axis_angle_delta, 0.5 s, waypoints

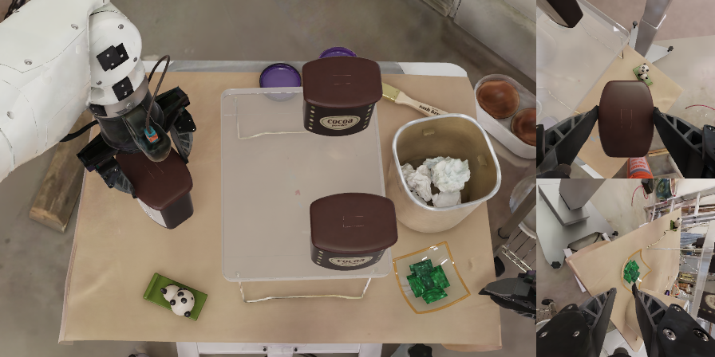R 310 -303 69, 32 61 -72, 34 64 69, 23. L 459 156 203, -21 -14 -97, -59 80 1, 78. Camera 84 19 1054, 39 -1 -92, -3 -100 0

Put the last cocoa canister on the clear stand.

right gripper: 2.2
left position: 0.2 -0.1 7.6; rotation: 0.02 -0.04 1.00 10.9; gripper: 3.7
